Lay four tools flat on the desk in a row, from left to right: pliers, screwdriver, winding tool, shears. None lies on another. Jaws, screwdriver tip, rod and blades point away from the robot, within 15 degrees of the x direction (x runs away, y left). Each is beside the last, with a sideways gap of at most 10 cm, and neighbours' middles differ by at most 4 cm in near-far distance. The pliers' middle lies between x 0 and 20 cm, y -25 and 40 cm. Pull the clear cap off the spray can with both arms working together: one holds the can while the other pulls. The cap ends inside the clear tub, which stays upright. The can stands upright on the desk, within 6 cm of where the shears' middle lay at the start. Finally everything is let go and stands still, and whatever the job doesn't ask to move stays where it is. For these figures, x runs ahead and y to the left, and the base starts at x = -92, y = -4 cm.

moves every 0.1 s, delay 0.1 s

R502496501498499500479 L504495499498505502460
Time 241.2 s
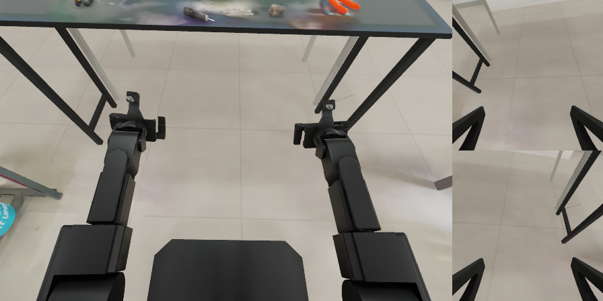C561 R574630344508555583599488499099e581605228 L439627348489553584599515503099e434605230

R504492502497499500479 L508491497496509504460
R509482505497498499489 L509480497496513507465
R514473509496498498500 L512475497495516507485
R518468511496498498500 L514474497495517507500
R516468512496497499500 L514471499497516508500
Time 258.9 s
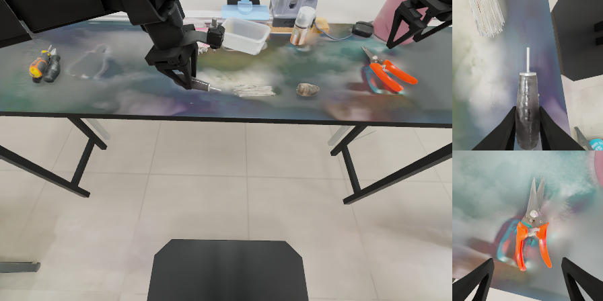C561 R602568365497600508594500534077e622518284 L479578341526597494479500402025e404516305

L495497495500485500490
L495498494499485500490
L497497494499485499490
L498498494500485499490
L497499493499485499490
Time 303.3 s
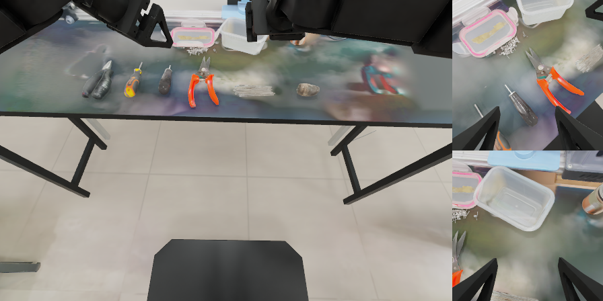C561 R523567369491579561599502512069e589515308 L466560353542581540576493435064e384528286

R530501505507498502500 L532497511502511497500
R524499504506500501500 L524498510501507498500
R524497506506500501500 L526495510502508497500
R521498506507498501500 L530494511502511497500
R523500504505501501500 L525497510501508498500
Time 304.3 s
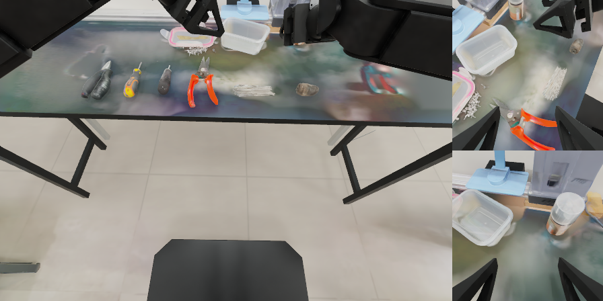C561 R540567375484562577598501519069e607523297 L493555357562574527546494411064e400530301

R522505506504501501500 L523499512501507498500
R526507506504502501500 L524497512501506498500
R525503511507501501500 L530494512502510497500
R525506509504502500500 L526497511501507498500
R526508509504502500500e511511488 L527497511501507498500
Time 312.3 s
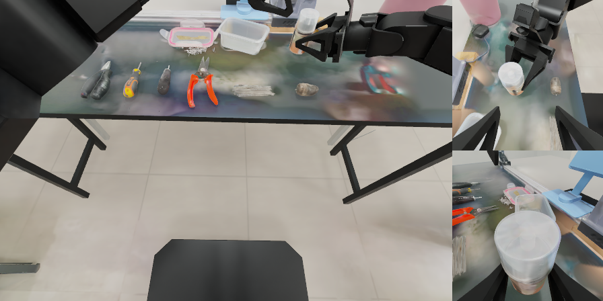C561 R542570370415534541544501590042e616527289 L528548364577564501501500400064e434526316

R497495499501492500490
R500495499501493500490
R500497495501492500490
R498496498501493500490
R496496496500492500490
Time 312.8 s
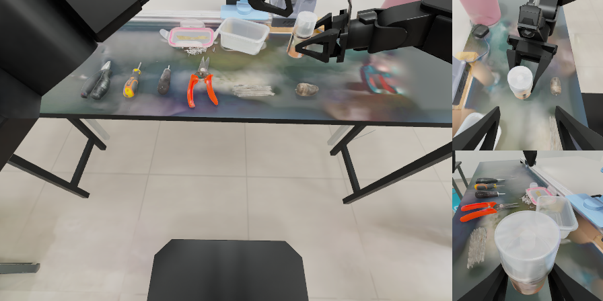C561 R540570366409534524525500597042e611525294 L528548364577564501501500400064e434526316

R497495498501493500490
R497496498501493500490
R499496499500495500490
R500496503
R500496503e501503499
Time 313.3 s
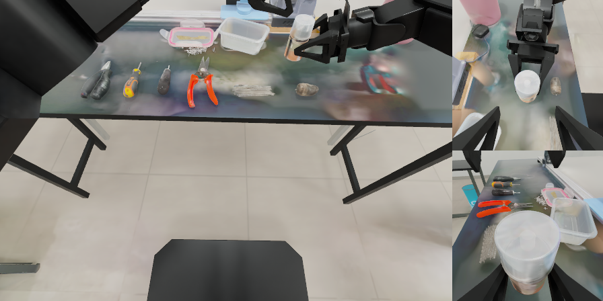C561 R538570364407535512513501599042e608524297 L528548364577564501501500400064e434526316

R501497501e502504498
R499496501
hold
R500501499
R500501499
L506506500
L513512501
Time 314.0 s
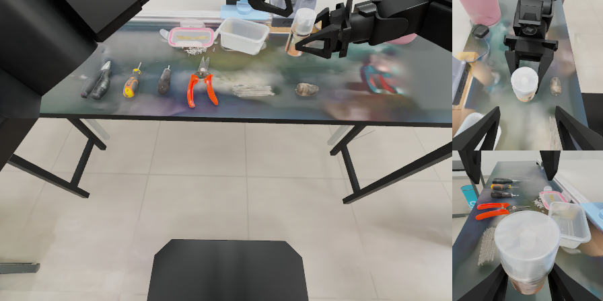C561 R538567365407534512513500599042e608524297 L528548364577564501501500400064e434526316

L519517500
L521519498
L512516498
L508519498
L508520500
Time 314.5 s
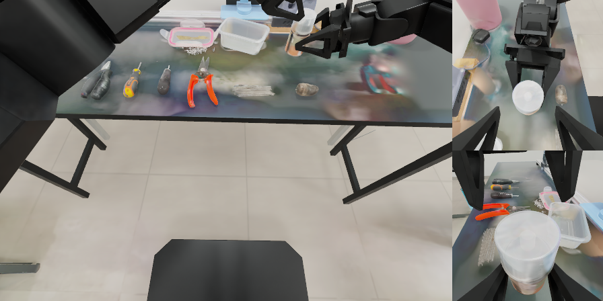C561 R538567365407534513513500599042e608525297 L535551365577563502501502400064e440526317

L512520498
L511518496
L508515496
L505515498
L507516497
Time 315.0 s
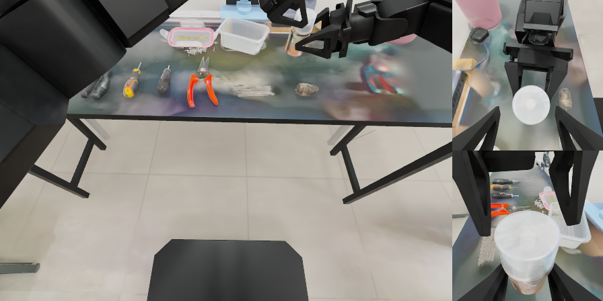C561 R538567365407534513513499599042e608525297 L538555366577563502502502400064e443528317

L508516496
L508516496
L506513496
L503511496
L502510496
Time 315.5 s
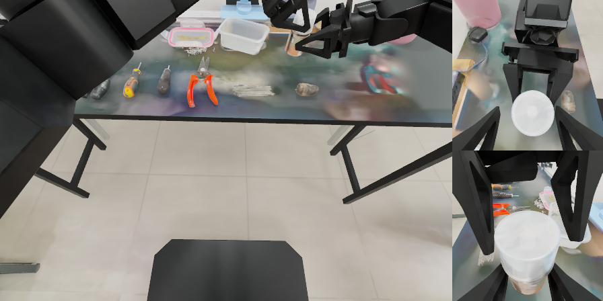C561 R538567365407534513513499599042e608525297 L540557366577563502502502400064e445528317

L502510496
L502510496
L502510496
L502508497
L502504498
hold
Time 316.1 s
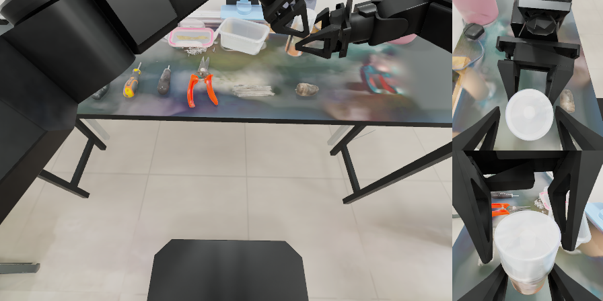C561 R538567365407534513513499599042e608525297 L540559365577564501501500400064e446529317

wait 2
L501495499
L502489499
L503488498
L503489498
L503492498
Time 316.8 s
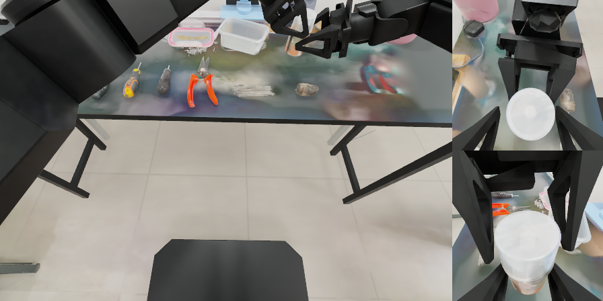C561 R538567365407534513513499599042e608525297 L540560365576565501502499400064e446529317

L503491498
L503491498
L503491498
L502493499
L502493499
L502494499
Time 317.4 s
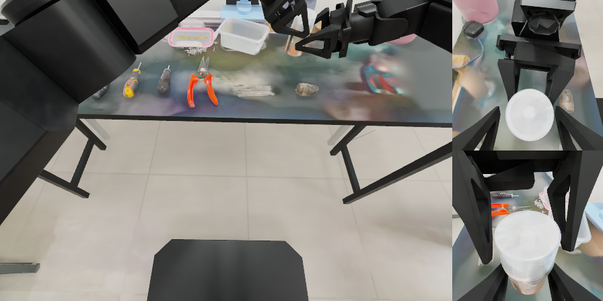C561 R538567365407534513513499599042e608525297 L540559365576565501502499400064e446529317

L502495499
L501498499
hold
hold
hold
L499499501500499500460
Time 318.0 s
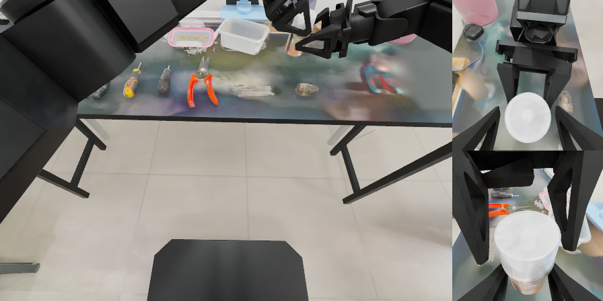C561 R538567365407534513513499599042e608525297 L541558365577564501501500400064e446529317

L500500501500500500460
L499500500500500500460
L499501501500499501460
L499500501500500500460
L499500500500500500460
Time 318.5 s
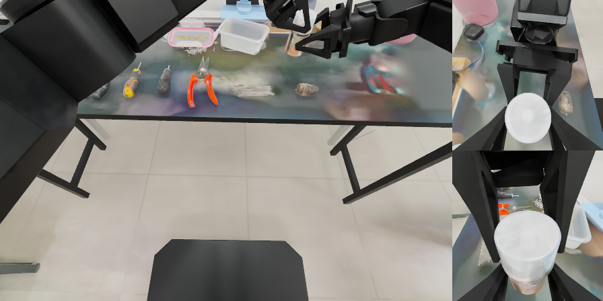C561 R538567365407534512513500599042e608525297 L541558365576564501502500400044e446529317

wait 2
L499490501
L499480501
L499471501
R502503499 L500464501
R504507499 L498459501502501498490
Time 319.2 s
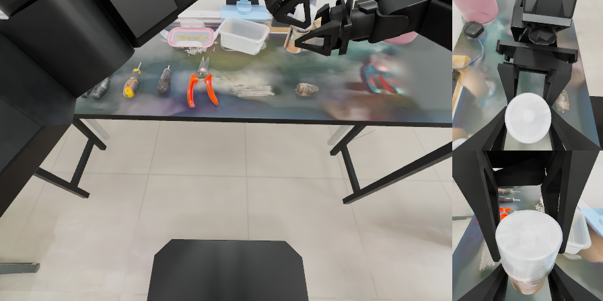C561 R537565365406531512512499599042e607524297 L540555365574567500502497400044e446527317

R505512499 L496455501503501497490
R507517499498501496490 L498460501504501495490
R508522498497502495490 L498459501504501494490
R509525498497502495490 L497456501503501495490
R510525498497502495490 L498452502504501495490
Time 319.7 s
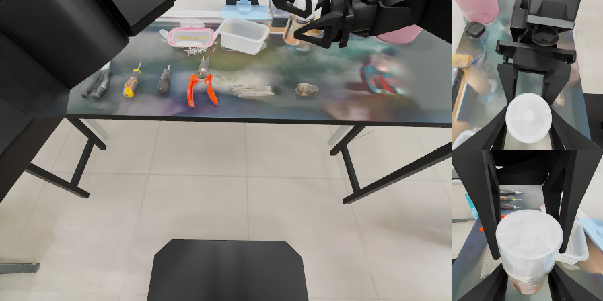C561 R535560365404527511510497599042e607523297 L538550365572569499503496400044e445524318

R512528499497502493490 L499453502505501494490
R513533498496502492490 L499454502504501493490
R513535498495503492490 L499454502504500493490
R514535498495503492490 L500452503505500493490
R515536497495503493490 L500450502505501493490
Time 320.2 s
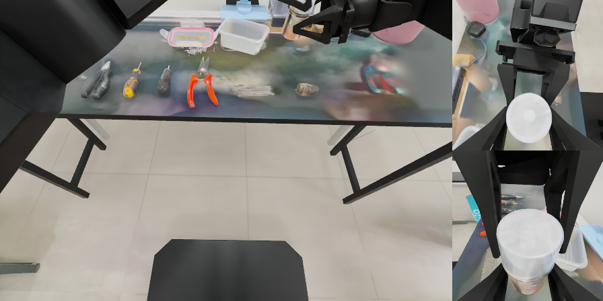C561 R534557365404526510510496599042e607523297 L537548365571570499503495400044e445521318

R515538497495503492490 L500449501505501493490
R516540497495503491490 L500450502505501492490
R516539497495503492490 L500453502505501493490
R510511499498502499490 L496486502
R507493504 L496508501
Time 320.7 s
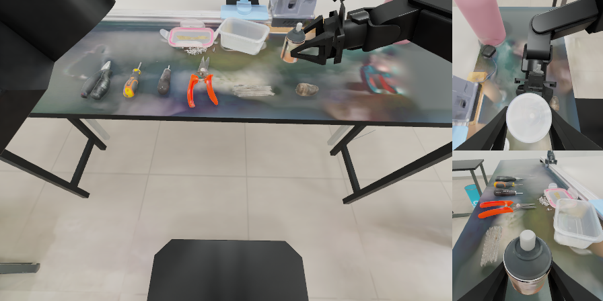C561 R536571363407535510511502599042e607526297 L538530365576564502501502400044e444515318

R504489505 L496510501
R501494503 L495509501
L496506501
L497502501
hold
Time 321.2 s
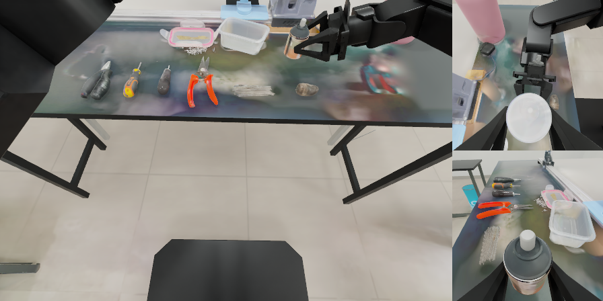C561 R538569364407534512512500599042e608525296 L538533366576565501502500400044e443516318

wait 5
R514501501500504500490 L496505504499495501490
R528503502500507500490 L492511508498491503490
R540504501499509501490 L489515509498490505490
R539504501499510501490 L490516510498489505490
R533506500499509501490 L493515507498490505490
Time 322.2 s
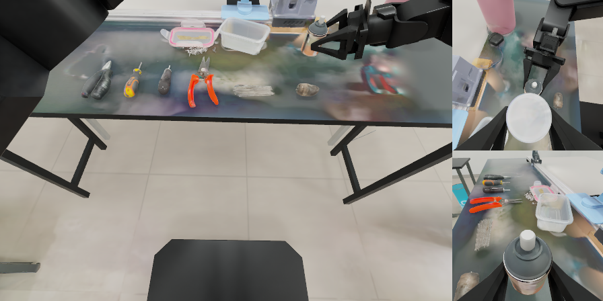C561 R550568367409535522523499597042e613524292 L534536369574567509515497401044e441518318

R533507498499508500490 L492516506498491505490
R532506498499508501490 L491517508498490506490
R532504499500508501490 L490516509497490506490
R533506499499508501490 L491516508498490505490
R534506500499508501490e512507485 L491516509498489505490
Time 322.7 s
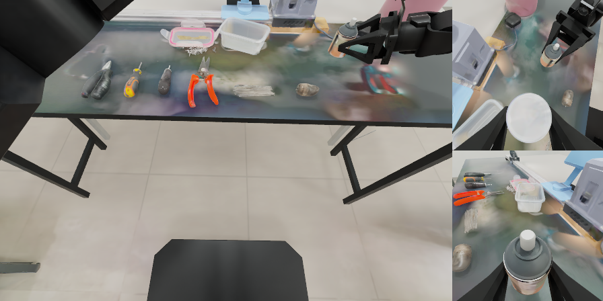C561 R569570367414534537539499592042e621524284 L530543375564574520537493407044e439520317

R534507501499509501490e511508485 L491517508497490505490
R539508502499510500490 L491516509498490506490
R540508500499510499490 L491515509498489506490
R539506502499510500490 L493515508498490505490
R537507501499509501490 L492519509497488506490
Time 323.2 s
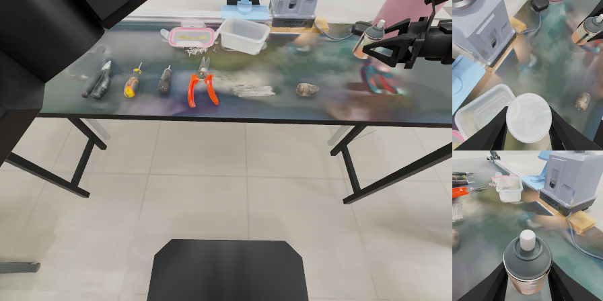C561 R585571368420534549552499586042e625526279 L525549379555579527554492416044e439521317

R536509502499510500490 L490522512496485507490
R531514501499508500490 L491522512496485507490
R526520499499506500490 L493522512496485508490
R515525500499504499490 L493523513495485508490
R503525499 L493523513495486507490
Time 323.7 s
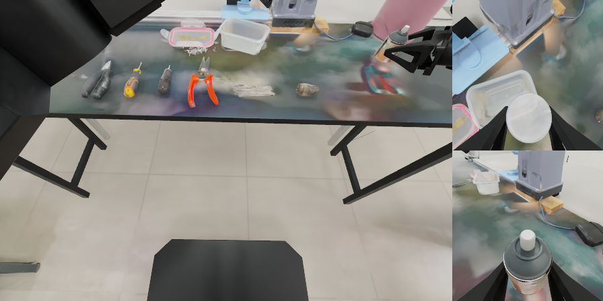C561 R601575369427533560563498578042e627526276 L518558385537586534575494434044e441522317

R495518500 L495516511497490505490
R491510501 L496514509498492504490
R490506501 L496513508498491504490
R491505500 L496513507498492504490
R491506500 L498512506498494504490
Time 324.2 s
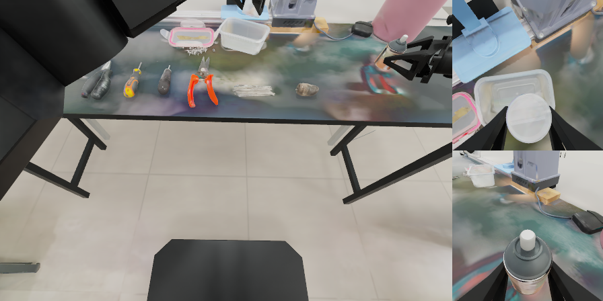C561 R603579369428533561564498577042e626528277 L514565390525590535586497449044e447522318

R491505500 L499510505498495504490
R492505500 L499509505499495503490
R495503500 L499507505499495503490
R499502500 L498507505499495503490
L499507504499495503490
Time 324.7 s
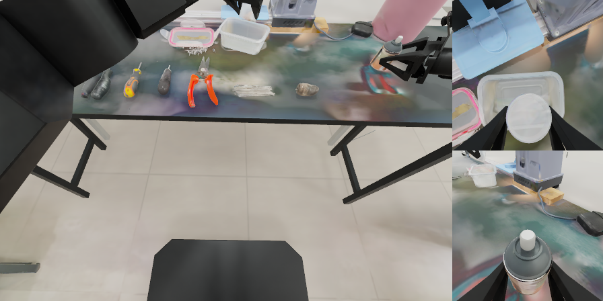C561 R601580369427533560563499578042e625529278 L513568392519592535590498456044e450522318

Re501504498 L501504503500497503490e510493501
Re501504497 L502503502e508493501
R499497501 L502499502
R500497501 L503495503
R500498500 L503494503
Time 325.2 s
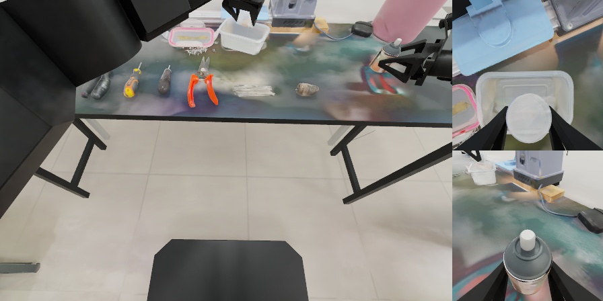C561 R601581369427534560563499577042e625530277 L512571392515593534591500459044e452522318

L503494502
R500498500 L503494502
L502496501
hold
hold
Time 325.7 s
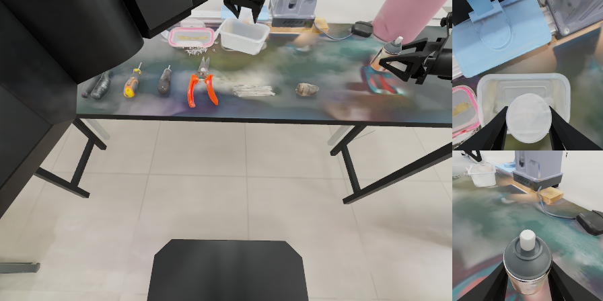C561 R601580369427533560563499577042e625530277 L513570392515593535591500459044e453521318

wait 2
R501500500499501500529 L500509501
R501501500499501500529 L499518503
R501499499500500501525 L498528501498499500490
R501501499500500500507 L498533500498498500490
R510498493 L498536498497498500490
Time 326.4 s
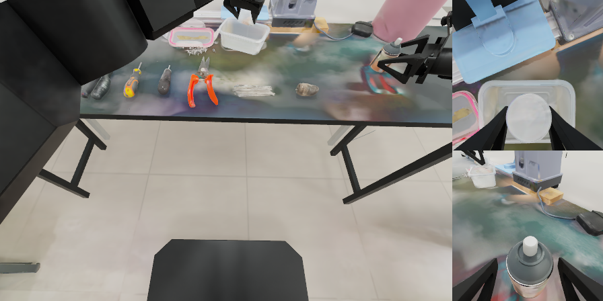C561 R601580369427533560563500577069e626530276 L512574395515592537592501460044e455523318

R518493485 L498534497497498501490
R526490482 L498521498
R528488482 L498513498
R521485485 L499508498
R516481487 L500507497
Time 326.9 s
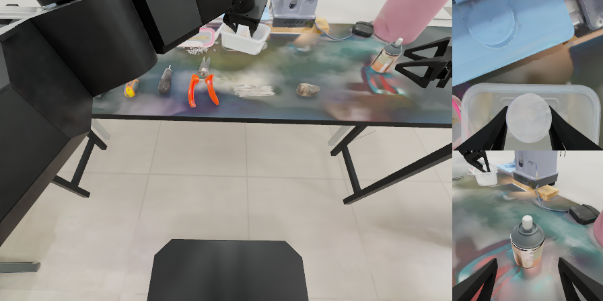C561 R609578363428534560564500577069e629528272 L512581395514592536593500462044e457526318

R510485492 L501507497
R509484494 L501507497
R506480495 L501507497
R508479495 L500505498
R508483497
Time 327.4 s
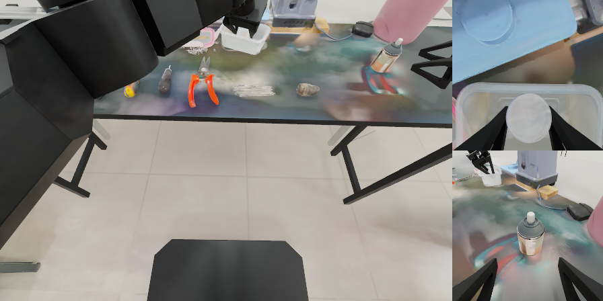C561 R613573358427535559564501577069e632525268 L512583395514593535592500462044e457527318

R505486498
R503486498
R504485497
R506486497
R506487497
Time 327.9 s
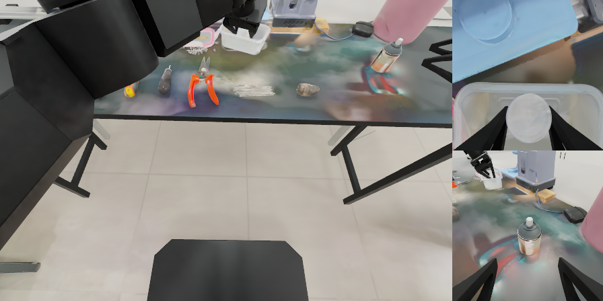C561 R615570357428535560564501577069e633523266 L512583394514593535592500462044e457527318

R505487497
R504489498
R503492498
R502494499
R501494499
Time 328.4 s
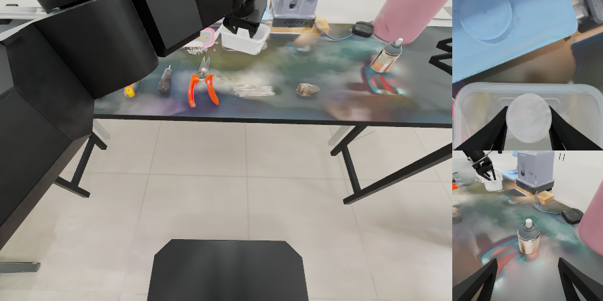C561 R616567356428534560564500577069e634522264 L512583394514593535592500462044e457527318

R502494500
R502494500
R502495499
R501498499
hold
hold
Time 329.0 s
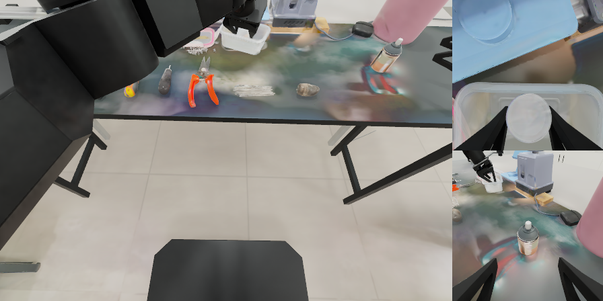C561 R617566356428534560564500577069e634521264 L512583394514593535592500462044e457527318

hold
L500500500500500500514
L500500500500500500513
L500500500500500500512
hold
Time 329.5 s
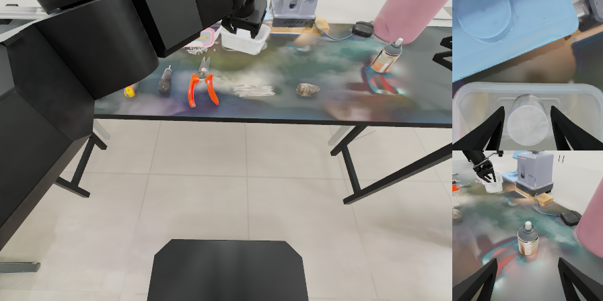C561 R617566356428534560564500577069e634521264 L512583394514593535592500462054e457527318

L500497501
L500497501
L500497501
L500497501
L500497501
L500487501
L500476500
L501469500
L500463501
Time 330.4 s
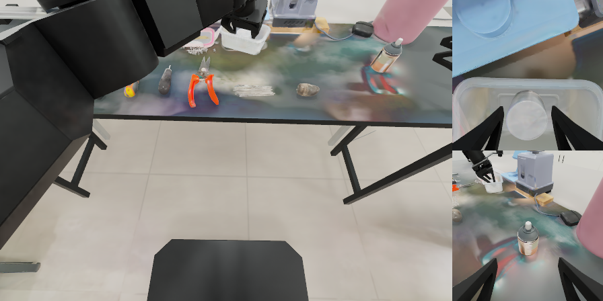C561 R617566356428534560564500577069e634521264 L512581393513593533593501462055e456526318

L497467496
L495472491
L495474485
L495473482501502498500
L496473481502503498500
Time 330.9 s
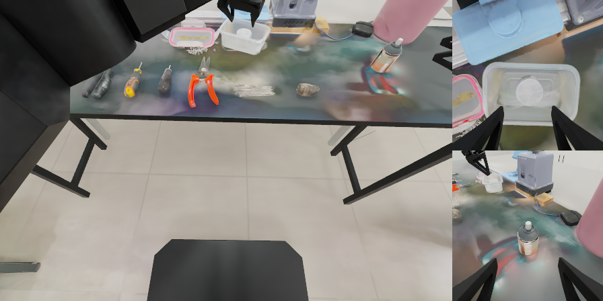C561 R617566356428534560564500577069e634521264 L509569388512593533593501463055e448522318

L496475482502502498500
L499483489
L501489497e494489500
L500492500e498490500
L497493501
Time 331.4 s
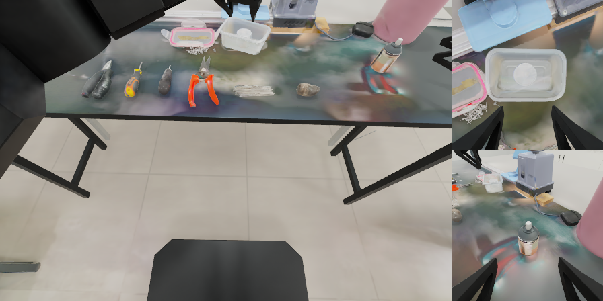C561 R617566356428534560564500577069e634521264 L508564384515593534592499462055e442521318

L497496500
L497497500
L498497500
L499498500
L500498500
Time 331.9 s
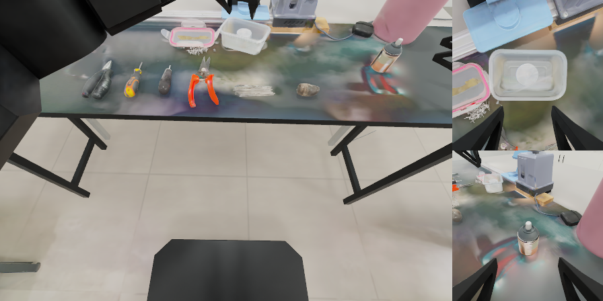C561 R617566356428534560564500577069e634521264 L508563384515593535592500462055e442519318

hold
hold
hold
hold
hold
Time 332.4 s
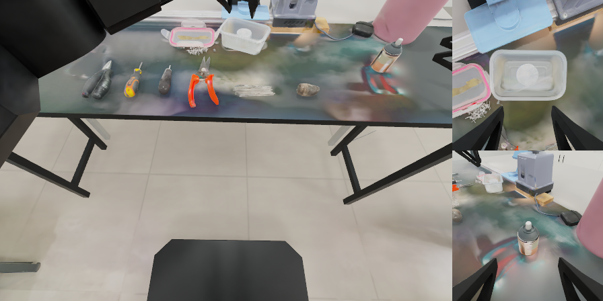C561 R617566356428534560564500577069e634521264 L508563384515593535592500462055e441519318

hold
hold
hold
hold
hold
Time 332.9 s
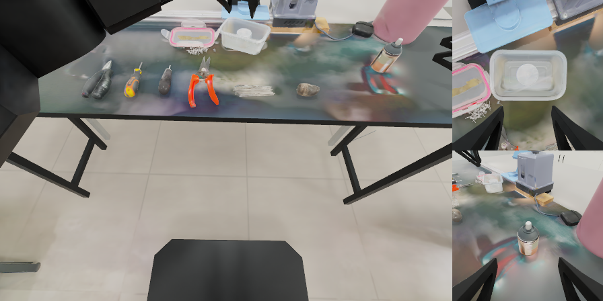C561 R617566356428534560564500577069e634521264 L508563384515593535592500462055e441519318

hold
hold
hold
hold
hold
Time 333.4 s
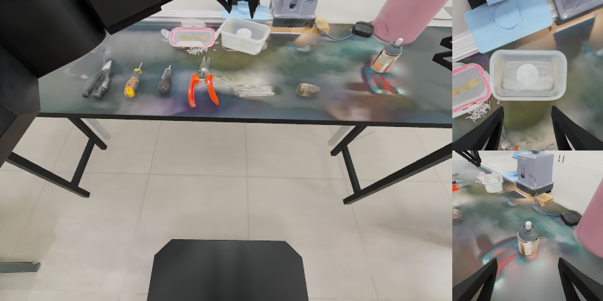C561 R617566356428534560564500577069e634521264 L508563384515593535592500462055e441519318

done
